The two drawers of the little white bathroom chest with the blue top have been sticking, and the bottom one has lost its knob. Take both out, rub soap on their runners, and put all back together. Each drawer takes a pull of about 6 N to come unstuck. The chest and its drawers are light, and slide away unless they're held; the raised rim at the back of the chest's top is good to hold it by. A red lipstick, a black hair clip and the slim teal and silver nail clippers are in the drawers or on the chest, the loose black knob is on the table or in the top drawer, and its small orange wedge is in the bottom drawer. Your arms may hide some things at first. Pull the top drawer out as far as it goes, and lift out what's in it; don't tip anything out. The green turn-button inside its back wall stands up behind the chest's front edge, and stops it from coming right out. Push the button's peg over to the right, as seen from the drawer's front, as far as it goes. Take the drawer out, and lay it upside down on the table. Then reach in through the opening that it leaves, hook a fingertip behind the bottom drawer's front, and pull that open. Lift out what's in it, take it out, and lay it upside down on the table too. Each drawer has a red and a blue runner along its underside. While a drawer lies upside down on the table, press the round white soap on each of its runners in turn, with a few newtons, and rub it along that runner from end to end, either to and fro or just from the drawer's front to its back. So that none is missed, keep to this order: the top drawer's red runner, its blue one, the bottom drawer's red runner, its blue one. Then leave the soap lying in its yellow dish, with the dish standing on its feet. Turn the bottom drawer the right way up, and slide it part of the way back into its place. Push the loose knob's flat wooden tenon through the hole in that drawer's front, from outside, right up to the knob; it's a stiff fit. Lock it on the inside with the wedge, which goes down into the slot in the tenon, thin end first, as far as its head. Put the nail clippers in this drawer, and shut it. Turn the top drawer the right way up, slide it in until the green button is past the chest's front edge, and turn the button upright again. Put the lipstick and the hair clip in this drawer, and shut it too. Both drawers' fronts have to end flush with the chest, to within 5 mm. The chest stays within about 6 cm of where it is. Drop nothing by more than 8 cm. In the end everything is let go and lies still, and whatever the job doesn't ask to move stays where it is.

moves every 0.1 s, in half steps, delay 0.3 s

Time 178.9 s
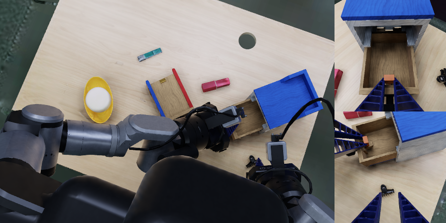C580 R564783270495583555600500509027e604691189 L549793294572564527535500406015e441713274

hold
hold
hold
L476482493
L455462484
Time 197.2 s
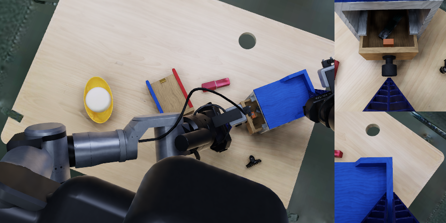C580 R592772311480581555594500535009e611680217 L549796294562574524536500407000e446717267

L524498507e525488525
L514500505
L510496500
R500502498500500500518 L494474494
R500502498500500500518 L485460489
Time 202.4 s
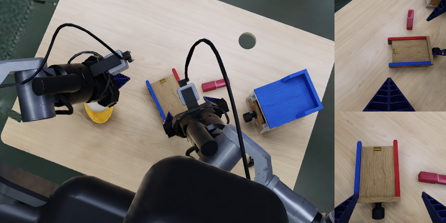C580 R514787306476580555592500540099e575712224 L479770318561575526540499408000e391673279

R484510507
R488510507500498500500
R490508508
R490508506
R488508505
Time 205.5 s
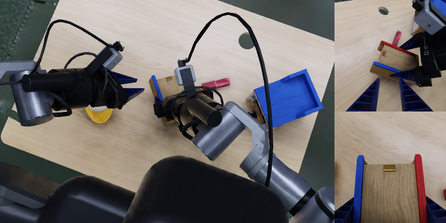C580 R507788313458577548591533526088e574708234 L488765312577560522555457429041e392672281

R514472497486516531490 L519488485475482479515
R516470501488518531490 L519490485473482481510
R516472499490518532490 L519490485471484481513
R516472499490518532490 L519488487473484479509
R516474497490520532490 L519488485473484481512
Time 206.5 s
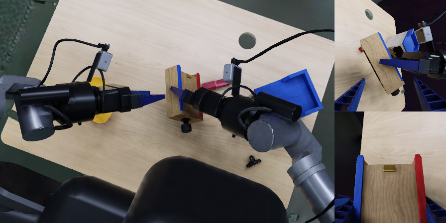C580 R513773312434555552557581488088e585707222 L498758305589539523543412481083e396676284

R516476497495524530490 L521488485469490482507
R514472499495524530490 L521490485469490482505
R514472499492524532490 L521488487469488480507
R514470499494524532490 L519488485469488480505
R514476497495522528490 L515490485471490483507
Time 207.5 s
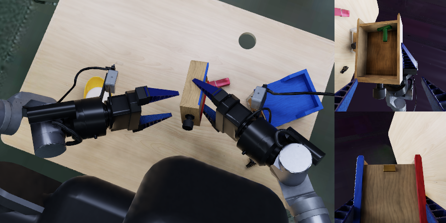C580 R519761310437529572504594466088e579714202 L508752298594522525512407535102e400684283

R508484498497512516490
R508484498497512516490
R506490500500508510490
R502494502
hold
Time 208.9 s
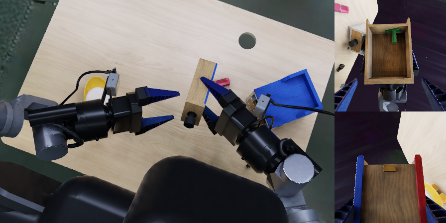C580 R521758310441523577489593465088e575715197 L508752298594521526511407536102e402686283

L543506518
L525504511
L514500507
L504502506500500502460
L504498504500500500460
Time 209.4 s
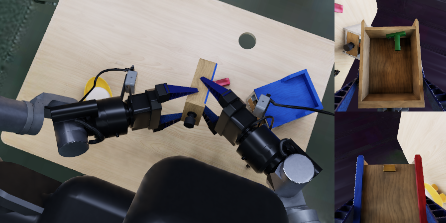C580 R521758310441523577489593465088e575715197 L520755301594520526510407536102e407691284

L502498502500500500460
L500500502500500500460
L500500502500500500460
L500500502500500500460
R498500500500500500516
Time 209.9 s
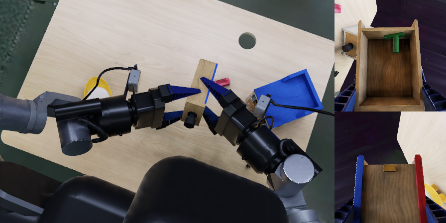C580 R521758310441523578489593464088e575715197 L520755301594521526511407536088e408692284

R498500500500500500516
R500500500500500500513
hold
hold
hold
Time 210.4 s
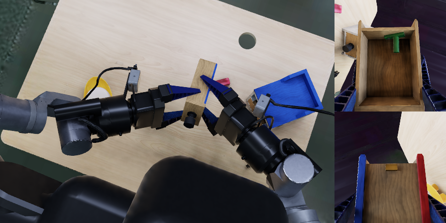C580 R521758310441522578489593465102e575715196 L520755301594521526511407536088e408692284

hold
R517496477
R534488454
R545486446
R543484448
R545492470503492484490 L504508498510510508490
R551500490505486470490 L510516494521520515490
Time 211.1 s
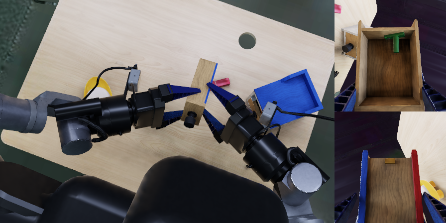C580 R527756303441523577489593464102e579713192 L520755301594521526511407536088e409692285

R554496505510484466484 L512518495525522517490
R552498503508482468489 L510520494523522519490
R554498503508482466484 L510518494523524519490
R554498503508484466488 L510516494523524517490
R552498503508482466484 L512516493523524517490
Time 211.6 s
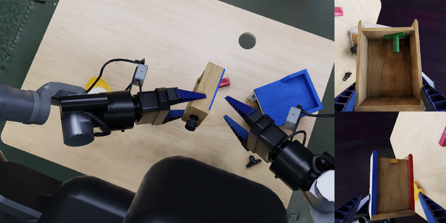C580 R539755298438533571514594469084e589706189 L523759300594530515527405518088e411689289

R552498503508482466489 L512520493523524519490
R556498505508484466484 L514518493523524517490
R554498503508482466488 L514516491523524517490
R554496505508482466484 L514516491525522517490
R554498505508484466489 L515514489525522515490
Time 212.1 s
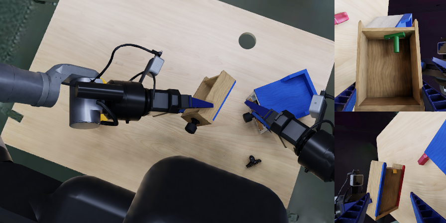C580 R553756298440548564546586479058e600698194 L525764298590544502544410491088e416685295

R554500505508484466487 L517514489523522515490
R552502505508482468491 L516516493525522517490
R552504507508482468491 L516516491527522517490
R554508509508484466495 L516514491525522515490
R552508510508482466495 L516514491525520513490
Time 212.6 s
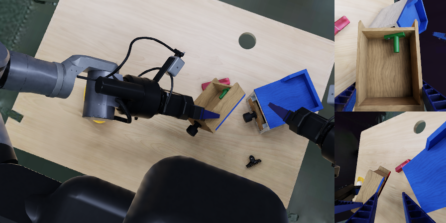C580 R567755299446561559572569495035e606690198 L528770296581559496553425461088e422684299

R552508510506482468500 L516516493527520515490
R553510513506484466500 L517516489527518515490
R551512512506484466500 L518514491529518513490
R549512514508484468500 L517516489527518513490
R551512514508484466500 L515516489527518513490
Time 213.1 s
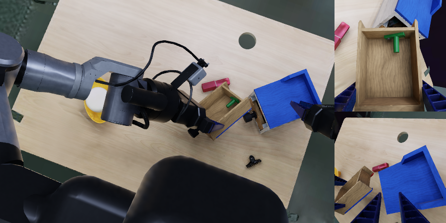C580 R582758302459573555590541513029e610685203 L532775294569572500553449432088e430687300

R545516514506484466500 L514516491529518513490
R537516514505484470500 L514516491527516513490
R522512509505490482500 L510510492516510507490
R510516506503492486500 L508508494514508505490
R504522508503492482500 L506510498516510507490
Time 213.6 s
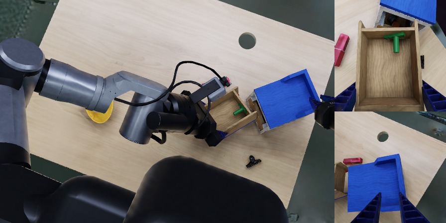C580 R592761305472579554595515528029e611684206 L535780293561579509547473416088e436691299

R502522508505492484500 L506510492514508507490
R496516506503492488500 L504508500512506507490
R500512504502496492500 L502506496508506504490
R498504504 L504508500512506505490
L506510498516508507490
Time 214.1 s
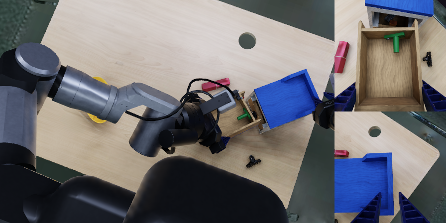C580 R594766306479581555594501534029e610685208 L537782291557581514542486410088e442693298

L508512494518510509490
L506510498514508507490
L502504498506504504490
hold
hold
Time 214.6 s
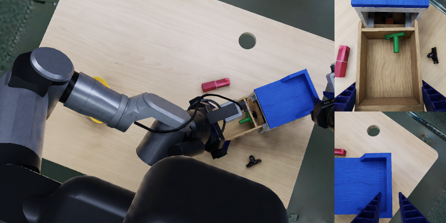C580 R594766307480581555594500534029e609686208 L539784290554582520536499407088e446695297

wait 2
R496514508 L506498502
R491528516 L510496504
R493530520 L512498507
R497522520 L514498507
R499512512 L510498504
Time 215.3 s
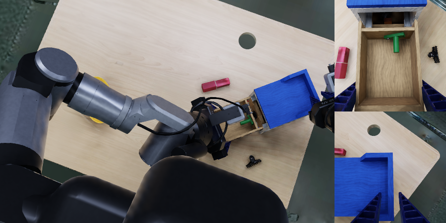C580 R592770309479581555594500535029e608687209 L539784291553582520535500406088e448695297

R502504506 L512498507
R504500502 L514500507
R504498502498500500472 L512498505
R502498502498500500472 L504498504
R502498502500500500486
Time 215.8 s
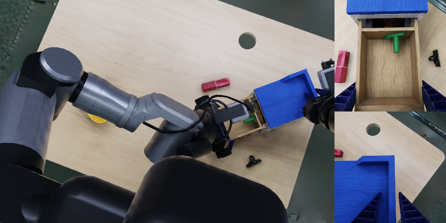C580 R592773310480581555594500535029e606690212 L542784292553582520535500406088e450695297

R500498502500500500492
R500498502500500500492
R500498502500500500492
L508500504
L512502505
L512500505
L510500504
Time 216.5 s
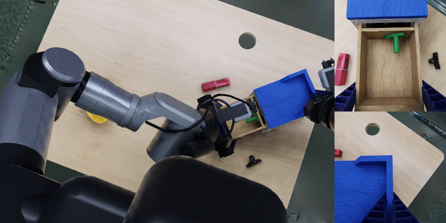C580 R592773311480581555594500535009e606690213 L543784292553582520535500406088e451695297

L514500505
L512500505
L506500502
hold
hold
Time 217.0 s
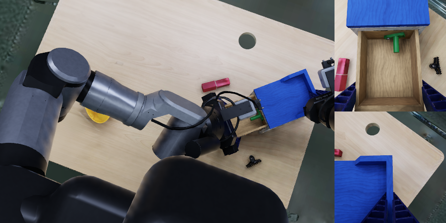C580 R592773311480581555594500535009e606690213 L546784293553582520535500406088e454695296

hold
L516500505
L530500509
L520500507498500498516
L506500502498500498516
L498500500500500500512
hold
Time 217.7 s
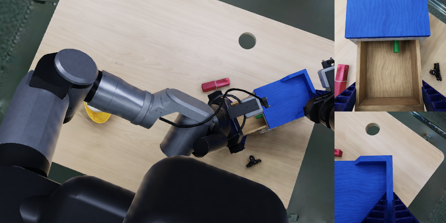C580 R592773311480581555594500535009e606690213 L550784294554582520535499406089e457695296

hold
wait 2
L492482498
L486466495
L490462496
L494470496
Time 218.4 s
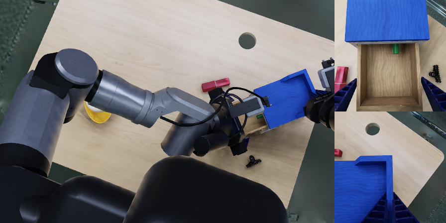C580 R592773311480581555594500535009e606690213 L548781294553582520535500406102e456694297

L496480496
L506488496502500494460
L514494499502500492460
L512500497500500494472
L514502499502500492460
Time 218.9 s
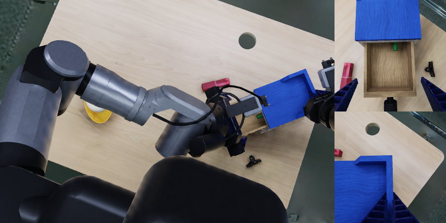C580 R592773311480581555594500535009e606690213 L548776294555581521535500406087e454692299

L514504499502500492460
L514504497502500494471
L512502499502500494489
L504502496
hold
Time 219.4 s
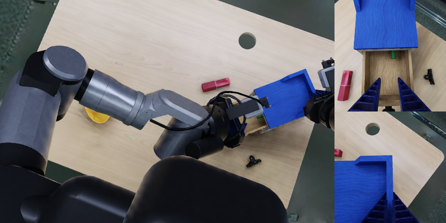C580 R592773311480581555594500535009e606690213 L552776294561576523535500406020e453695297

hold
hold
L522514505500512502500
L542526510500526502500
L539528518502522500500
L529530519502514502500
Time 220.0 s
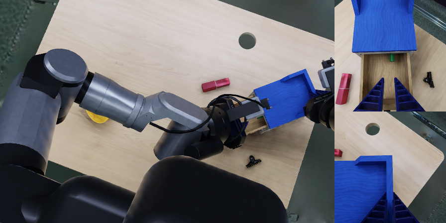C580 R592773311480581555594500535009e606690213 L554777293562576520531499405018e454695296

L522530509502508502500
L517526511
L506516508
L498506508
L496496508
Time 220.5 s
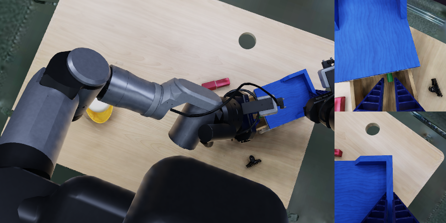C580 R592773311480581555594500535009e606690213 L562784296564576513519501402018e462693296

L496490510
L496488508
L496488508
L495488512
L495488514
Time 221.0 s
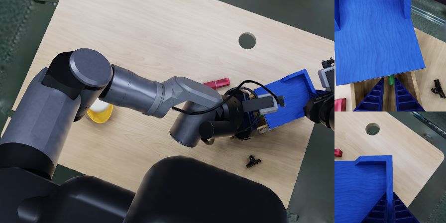C580 R592773311480581555594500535009e606690213 L561783297564576512519500402018e463692296

L495490516
L495492516
L495494514
L498498508
L484486493500496502500
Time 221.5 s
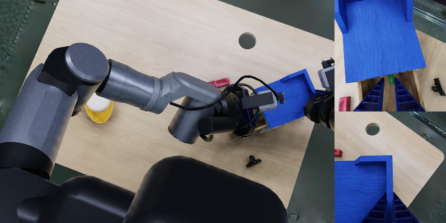C580 R592773311480581555594500535009e606690213 L560780299564576512518500402018e461690298

L473474483500492502500
L475474479498494502500
L479484479496492502500
L479490487498488502500
L479494487498490502500
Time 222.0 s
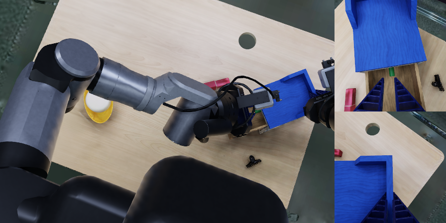C580 R592773311480581555594500535009e606690213 L556777298562577515522501403018e458690299

L485496489498492502500
L486496493500492502500
L488496493498494502500
L488496491498494502500
L486498495500492502500
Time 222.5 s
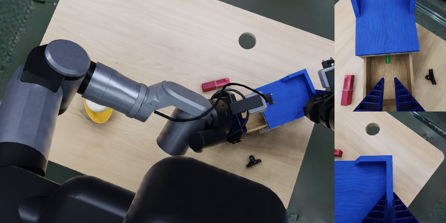C580 R592773311480581555594500535009e606690213 L551775295559578520532500405018e454691299

L490498494
L496500496
hold
hold
hold
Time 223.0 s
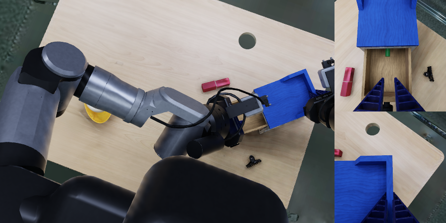C580 R592773311480581555594500535009e606690213 L549774294557579522535500406018e452694297

Le489520485
Le477542469
Le476552457
Le478550453
Le484548449
Le489546445
Le493542444
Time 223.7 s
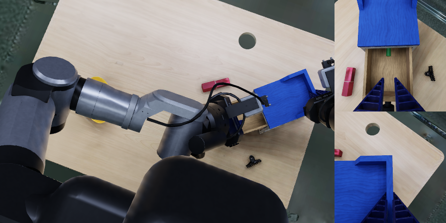C580 R592773311480581555594500535009e606690213 L549774294557579522535501406018e448702290

hold
hold
hold
hold
hold
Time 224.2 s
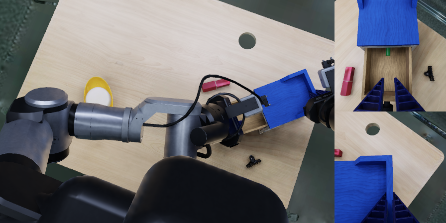C580 R592773311480581555594500535009e606690213 L549774294557579522536500407018e444709282

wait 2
R500500500500500500518 L477500519498502502500
R500500500500500500518 L454502538498504504500
R500500498500500500513 L448502550
R503480488 L450498542500502502507
R507458478 L446500543500504504507
R509454474 L450500546500504504500
R504470458496498500500 L460510548500504504505
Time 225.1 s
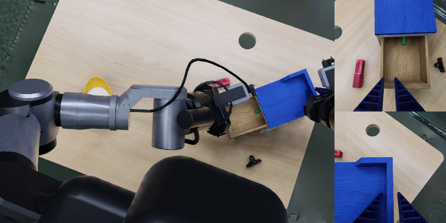C580 R592770311480581555594500535025e607688211 L539775301555581519533499406021e438705286

R503484440494498498500 L461524554500506506500
R501492442494498498500 L464526550500504506500
R499510442 L490540542500502504500
R499528436496498500500 L514554533498504504500
R499538432494498498500 L521556527498504506500
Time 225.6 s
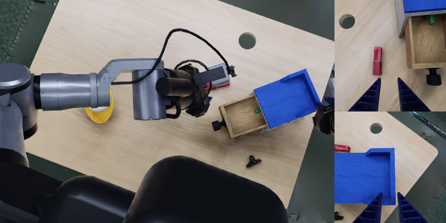C580 R594762300480582553593499536025e612681203 L528779313553583516529500404028e433700290

R491538437 L519558527
R481544435494498500500 L519564519500502504500
R481544437492498500500 L515564515500504506500
R470544453494498498500 L505534514
R456548462 L498508510
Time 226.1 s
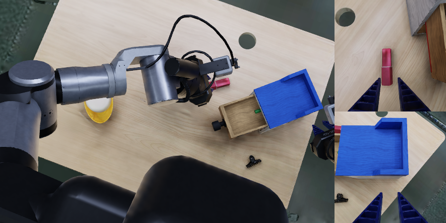C580 R592769286480584551593499538025e612680194 L533794319551585512525499403028e443701291

R448546465496496502500 L498500504
R450546468494498502500
R447546473494498500500e467548486
R445546471494498500500e465548486
R449544476496498500500
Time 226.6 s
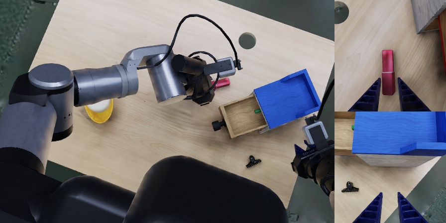C580 R583780278481585548592499539025e608686189 L534798320550586512524500403029e449702291

R447544473
R451544472494500500500
R471530477494500500500
R477524481
R477526483496498498500
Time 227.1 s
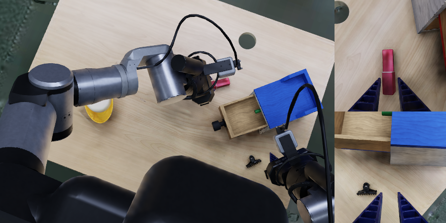C580 R569790273480587546591499541025e600696187 L534798320549586512524500403029e449702291

R473526481
R481522485
R485520483
R487516485
R489516487
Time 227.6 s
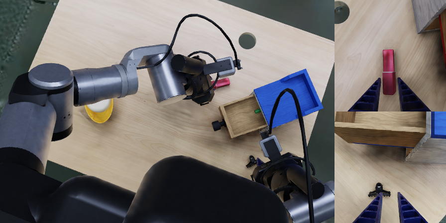C580 R564795271480587544591499542025e596700187 L534798321549586512524500403029e449702291

R489514487496500500500
R487514487
R488514489
R494510490
R498508490
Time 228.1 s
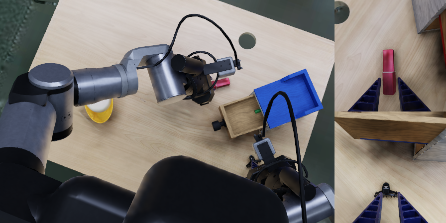C580 R561797270480588544591499542025e593702186 L534798320550586512524500403029e449702291

R498506492
R498506492
R498506492
R498506492
R498504492
R498502494
R500502496
R500502496
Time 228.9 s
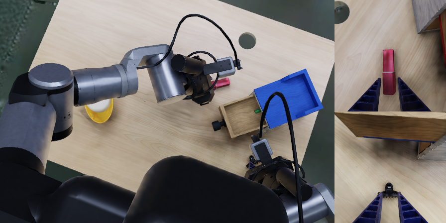C580 R560798269480588543591500542025e593703187 L534798320550586512524500403029e449702291

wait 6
R498514504 L508510502
R496526508498498500500 L514522505
R493528514 L516528503
R495524518 L512528505500502500500
R496512510502500500493 L506516502500500500493
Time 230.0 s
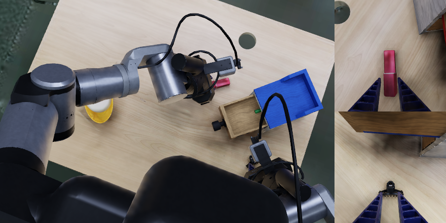C580 R560801268480589542591500542025e592703187 L535800321550586512524500403029e451702290

R500502504502500500493 L500506502500498500493
R500500502500500500486 L500502500500502500486
R500500502500500500488 L500502498500502500486
R500500502500500500491 L502500498500500500488
R500500502500500500492 L502500498500500500493
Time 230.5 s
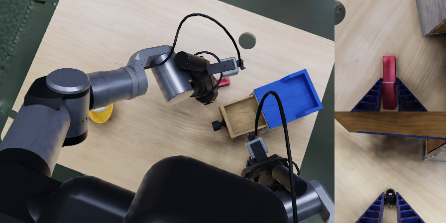C580 R559804270480588542591500542014e590705190 L537803322550586512523500403020e456703289

R500500502500500500495 L502502496500500500493
R500500502500500500495 L502502496500500500493
R506478490 L502484496
R513456479 L502468496
R509468486 L502462498
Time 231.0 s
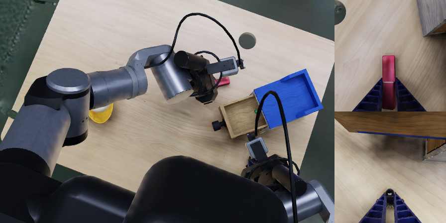C580 R559804270480588542591500542013e591705189 L537803322550586512524500403020e455703289

R500488498 L504460498
L498446494498504498490
L492432490496508498490
L490428490496508498490
L499432476496508496490
